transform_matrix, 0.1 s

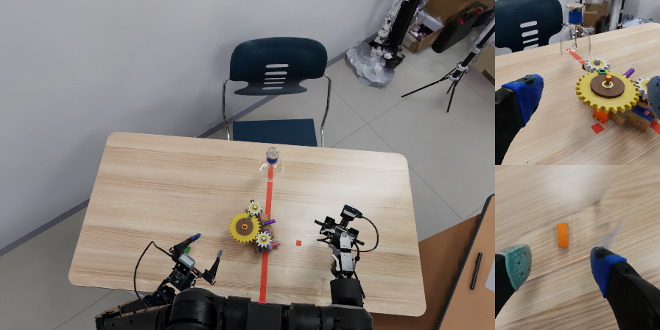R 342 -244 57, 46 -19 -87, -38 -93 0, 43. L 219 175 187, 86 -52 0, -52 -86 1, 77. Camera -28 50 1249, 44 3 -90, 9 -100 1
right matrix: 0.806 -0.377 0.456 0.342 -0.328 -0.926 -0.187 -0.244 0.493 0.001 -0.870 0.057; gripper: 0.043
left matrix: 0.001 -0.517 0.856 0.219 0.007 -0.856 -0.517 0.175 1.000 0.007 0.002 0.187; gripper: 0.077

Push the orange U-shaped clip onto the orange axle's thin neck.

right matrix: 0.816 -0.346 0.464 0.345 -0.296 -0.938 -0.179 -0.244 0.497 0.009 -0.868 0.044; gripper: 0.033
